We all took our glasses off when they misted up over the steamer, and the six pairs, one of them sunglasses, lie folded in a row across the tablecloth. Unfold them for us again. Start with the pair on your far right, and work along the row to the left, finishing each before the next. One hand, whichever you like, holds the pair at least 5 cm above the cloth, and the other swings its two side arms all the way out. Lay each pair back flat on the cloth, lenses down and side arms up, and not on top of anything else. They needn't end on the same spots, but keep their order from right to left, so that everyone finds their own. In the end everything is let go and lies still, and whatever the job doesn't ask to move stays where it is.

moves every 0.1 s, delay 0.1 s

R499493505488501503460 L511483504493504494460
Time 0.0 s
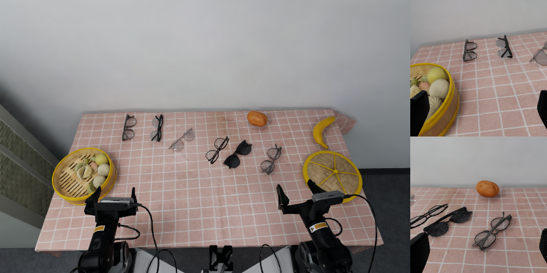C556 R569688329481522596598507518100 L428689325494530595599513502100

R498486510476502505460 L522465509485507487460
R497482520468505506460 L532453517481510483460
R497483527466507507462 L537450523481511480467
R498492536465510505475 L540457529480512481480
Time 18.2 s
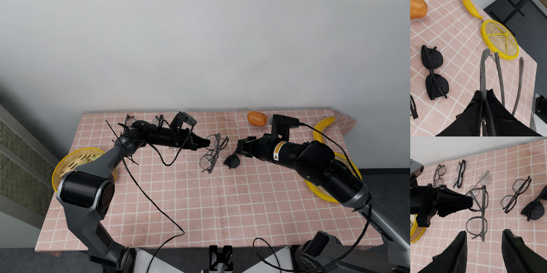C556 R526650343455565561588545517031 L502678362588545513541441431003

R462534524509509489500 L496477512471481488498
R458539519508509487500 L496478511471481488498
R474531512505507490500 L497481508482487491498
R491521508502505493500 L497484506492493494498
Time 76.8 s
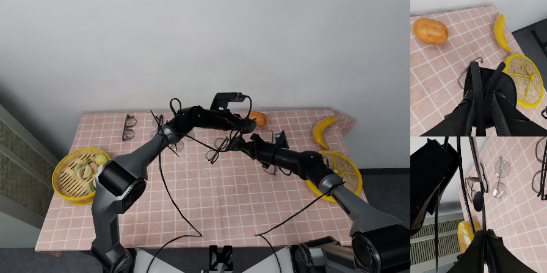C556 R527677357428544554539589478003 L531672378572560535569447450017

R496502496511492491498 L503489484495502500500
R495502495515489488498 L498485481493501500500
R495502494516487487498 L494483479492501501500
R495502494516487487498 L493484477491502500500
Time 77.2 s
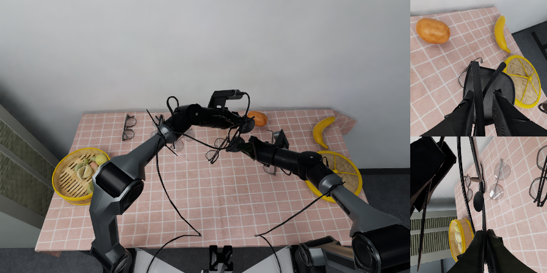C556 R527678357429545554548587490003 L529669377571561536570445454017

R495502494516487487498 L493485476491502500500
R496503493516487487498 L492485474491502500500
R496504493516487486498 L491486473491502500500
R496504493516487487498 L491488472490502500500
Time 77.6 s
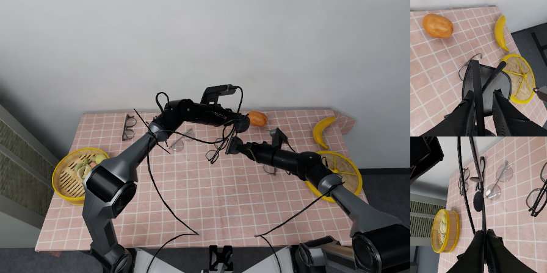C556 R526678356427545552559580513003 L523663375570563534571443459017

R497505493515487487498 L490490471490503499500
R497506493515487487498 L488494472490503499490
R498506494515487487498 L486497473490502499490
R498506494515487487498 L485499474491502498500
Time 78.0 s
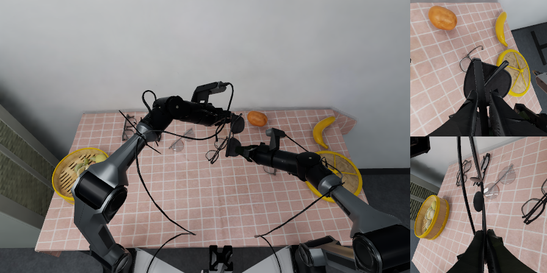C556 R525678355426545550565567535003 L516659371570564532572440464010

R498506494515487487498 L484501474491502497500
R497506494515488488498 L483503474491503498500
R497505494514488488498 L483504475492503498500
R498504495515488489498 L484504475492503499500
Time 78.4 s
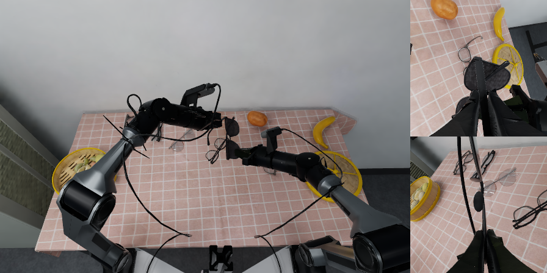C556 R524680353426547548567549556003 L509657365572563529570435470009

R498504495515488489498 L485503475492504499500
R498503495515488489498 L485503474492504499500
R497504494515488490498 L486504473492504499500
R498504494515488490498 L486506472492504499500
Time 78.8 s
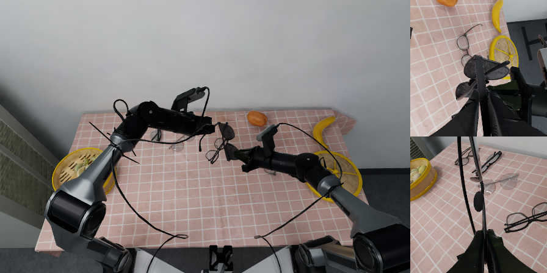C556 R524680352425548546563530571003 L504656359574563525568431473009

R498505494516487488498 L486505472493503498500
R499506493516487488498 L486505472493503498500
R500506494516487488498 L487505473494503498500
R501506496512491491498 L491503481496503498500
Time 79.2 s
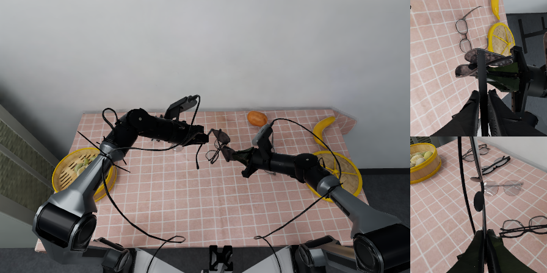C556 R522680350424548544555511583003 L500658350576563519566428477008

R502506497506495494498 L495501490498502499500
R504507499503498496498 L498500496
R504507499501499497498 L498499498
R504505496493505502498 L489488502506500505525
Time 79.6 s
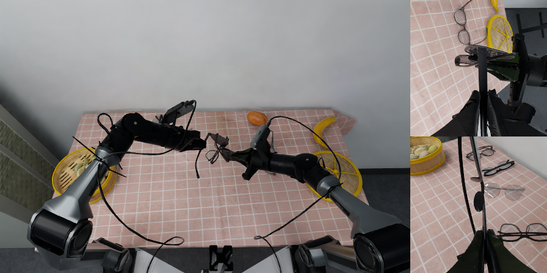C556 R522680350423548543550504586003 L498658346576562516564427477008

R504504493484510507498 L479477505512499510525
R503502491477515513498 L473471511517498513514
R502495491475517516498 L471475515518498514500
R501493491475517516498 L473491517516498511500
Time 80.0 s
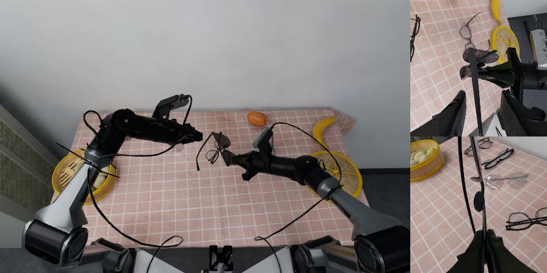C556 R523682348424550542558523578003 L493649348571564528570437466032

R501493491475517517498 L475505517514498509500
R500494490475516517498 L484522512511497506500
R501495490475516516498 L492534509508496504500
R500493489474516517498 L513539504507495504500
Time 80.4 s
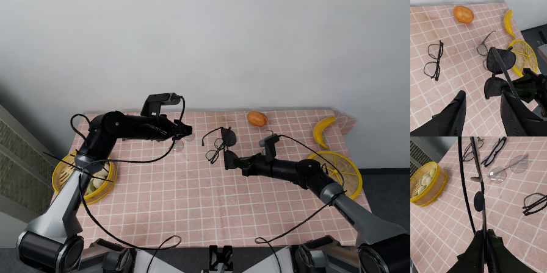C556 R523681345423549542564554554003 L486648352566564541575449459032

R500493489474516517498 L533538500507495504500
R500494489475515516498 L548535493508495505500
R500495489476514516498 L553533489507495505500
R500495489477514515498 L553533481507496505500
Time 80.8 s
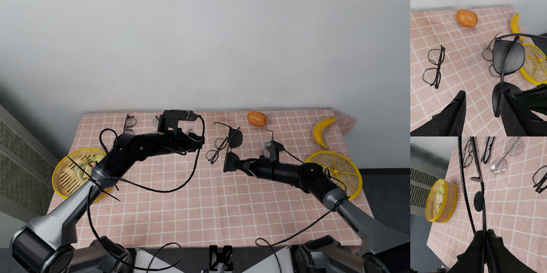C556 R523680342423547542559577522003 L497658350562562549579456457032

R500495489477513515498 L552537475506496506500
R499495492485509511498 L534530482503497505500
R500496495493504506498 L517520493502498504500
R499497496 L505514500
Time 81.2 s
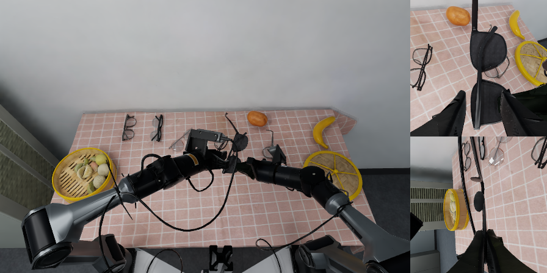C556 R523680339422547542549587495003 L511665343557560556582463456032

R499496497 L503512501
R499496498 L503513500
R499496498 L503513500
R499495498 L503513500
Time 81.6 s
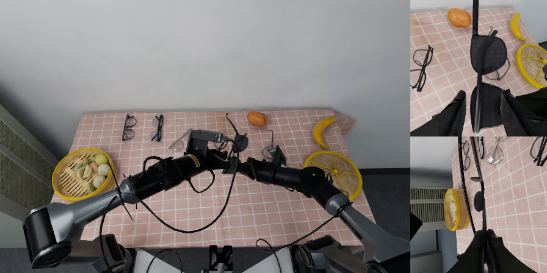C556 R523680339422547542549587494003 L511665343557560557582463457032

R499495498 L502513500499500503500
R499496498 L502513500499500503500
R499495498 L503513500499500503500
R499495498 L503512500
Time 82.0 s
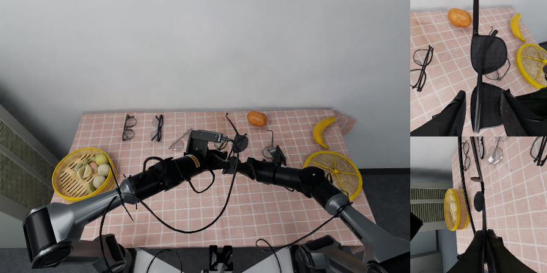C556 R523680339422547542549587494003 L511665343557560557582463457032

R499496498 L503513501499501503500
R499496498 L503513501499501503500
R499496498 L502513501498500503500
R499495498 L502513501498500503500
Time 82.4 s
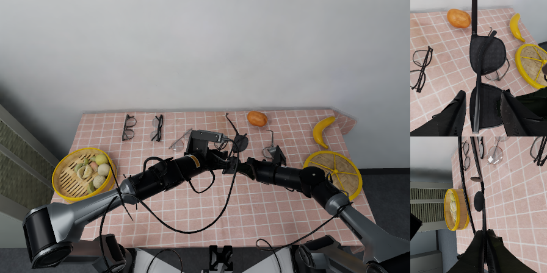C556 R523680339422547542549587494003 L511664343557559557582463456032

R499495498 L502513501498500503500
R499496498 L502513501499500503500
R499496498 L502513501499500503500
R499496498 L502513501498500503500
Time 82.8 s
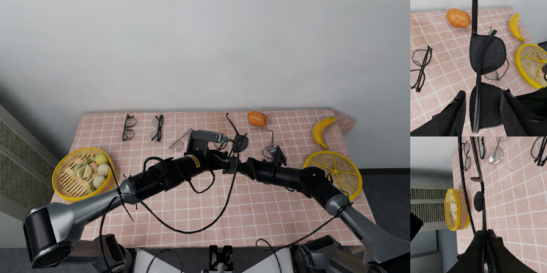C556 R523680339422546542549587494003 L511665343557559557582463457032

R499497499 L501513501498500503500
R499497499 L501513501499500503500
R499497498 L502513501499500503500
R499497498 L502513501499500503500
R499497498 L501513501499500503500
R499497499 L501513501499500503500
R499497499 L506517506494502507500
R499497499 L511520511489505510500
R500497499 L514524514486507513500
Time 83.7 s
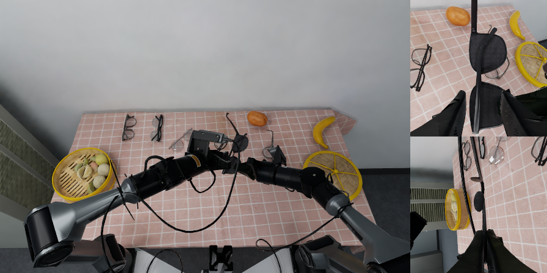C556 R523679339422546542548587494003 L512666344557562555582463456032

R500497499 L515526514484508513500
R500497499 L517532514486507512500
R500498499 L519536514488506511500
R499498499 L515533511492503508500
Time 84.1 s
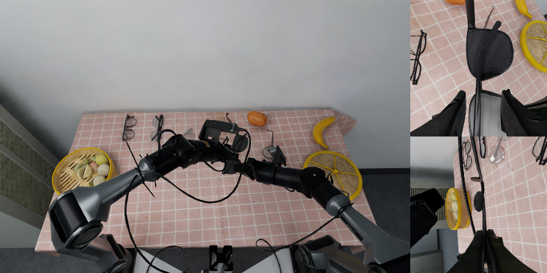C556 R523679339422546542548587495003 L518671349553574540582465455032

L510527508495501505500
L506522505497500503500
L506518506498500502500
L505515505
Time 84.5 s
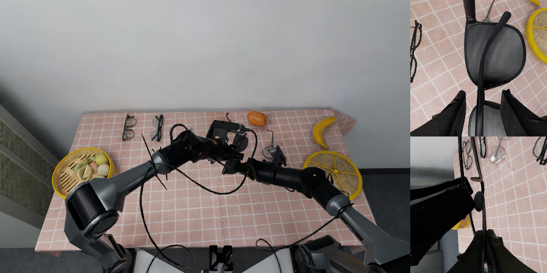C556 R523679338422546542548587495003 L521677351551578536583466455032

L503512504
L502510504
L502510504
L502510503499500502475
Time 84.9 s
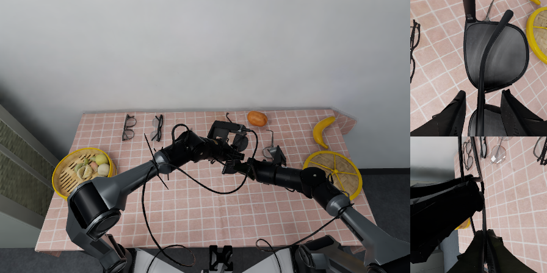C556 R523679338421545542548588495003 L521678351551578535583466455032

L502510504499500502475
L501510504499499502488
L502510503
L502510503
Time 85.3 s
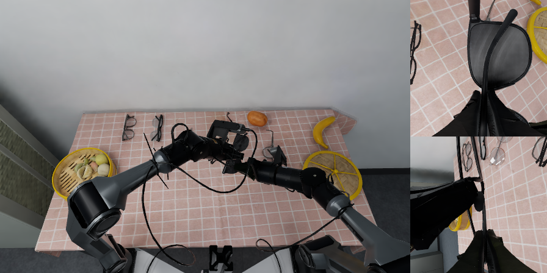C556 R523679339422546543548587495003 L521678352551578535583466455006

L502510503
R499499499498500501498 L496498499501499501500
R499499500497501502498 L489487496503498500500
R499498500496502503498 L485480492505498499500
R500499501495503504498 L482476489506498499500
R502501503495504503498 L481477487506498499500
R503503504495505502498 L481479485506498498500
